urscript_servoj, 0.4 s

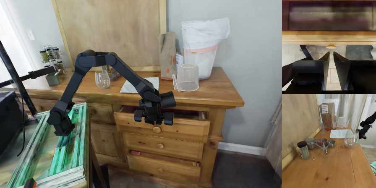R joints -80 131 81 -33 -22 -71, 139 -404 -122, 39 -4 -92, -13 -99 -1, 10. Camera -422 -465 351, 87 18 -46, 16 -98 -10
servoj([-1.3892, 2.2887, 1.4090, -0.5725, -0.3830, -1.2366])
rq_move(226)

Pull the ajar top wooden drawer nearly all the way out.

servoj([-1.3892, 2.2869, 1.4069, -0.5701, -0.3802, -1.2320])
rq_move(209)
